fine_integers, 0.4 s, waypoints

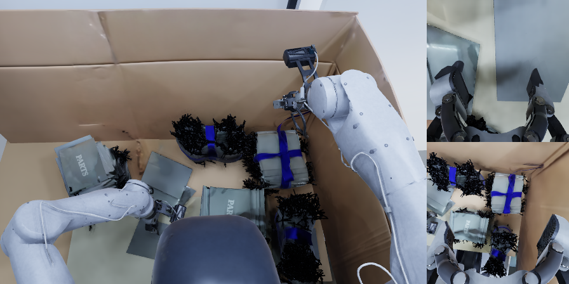R 557 -239 546, 55 7 -83, 16 -99 2, 120. L 378 181 41, -5 -22 -97, -96 27 -1, 80. Camera 78 -6 1226, 47 -1 -88, -3 -100 0
55742,-23879,54593,-29678,-2434,-9054,11974,37770,18111,4103,17818,-23618,2102,8000

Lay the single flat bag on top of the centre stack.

55750,-23870,54599,-29679,-2442,-9055,12055,37734,17962,1403,17670,-23583,2382,8032
